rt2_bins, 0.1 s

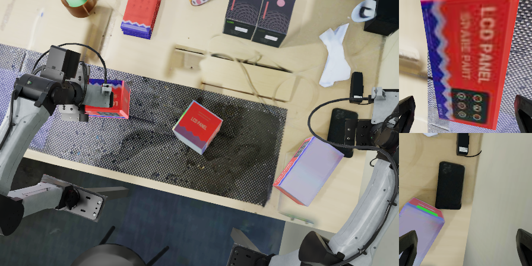R 426 -401 262, 34 -21 -92, 25 -92 30, 98. L 299 335 146, 24 7 -97, -93 -26 -25, 98. Camera 171 -45 1035, 14 5 -99, 33 -94 0

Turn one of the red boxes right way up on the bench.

0 128 128 128 128 128 128 0 129 128 122 128 127 128 0
